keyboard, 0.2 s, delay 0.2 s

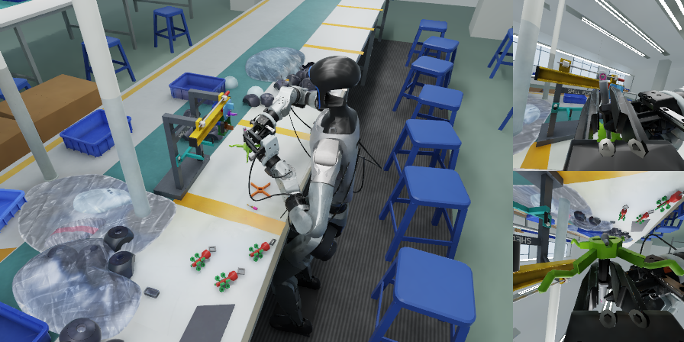R -28 654 964, -65 38 -66, 75 15 -65, 14. L -29 611 937, -66 -45 60, 73 -22 64, 12. Camera 893, 0 63 78, 100 0 0

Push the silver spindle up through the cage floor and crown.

R> r1 x14 L> z18
